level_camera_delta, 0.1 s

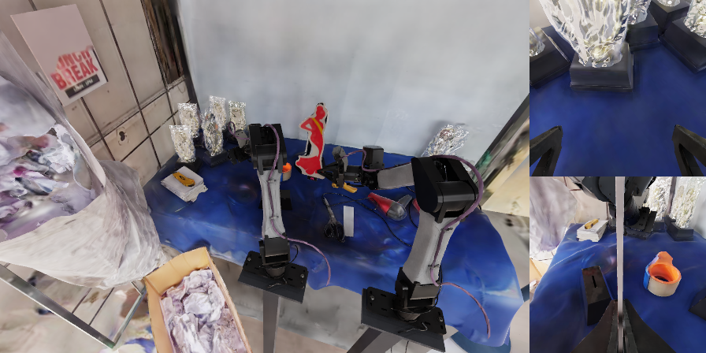R 213 584 688, -90 22 37, 39 1 92, 3. L -127 659 904, -57 56 60, 74 4 67, 89. Camera 765, 0 66 75, 100 0 0

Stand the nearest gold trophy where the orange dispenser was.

R500500500500500500497 L458493516521500515501
